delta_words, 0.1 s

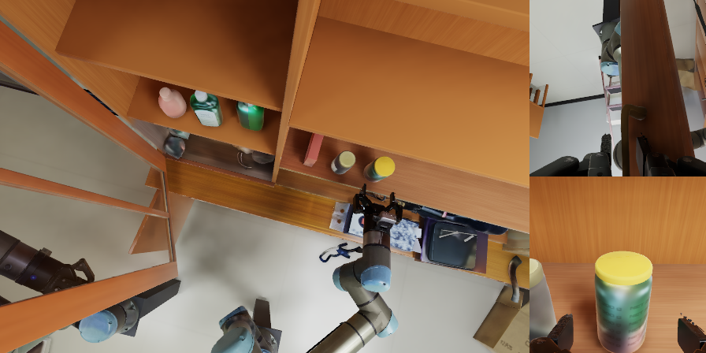R 370 1050 154, 23 43 87, 97 0 -26, 87. L -415 858 -145, 68 54 -49, 59 0 81, 24. Camera 1919, 0 98 18, 100 0 0

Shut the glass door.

R right 0 tipaway 0 open 1 L right 39 up 1 away 6 ccw 5 close 1
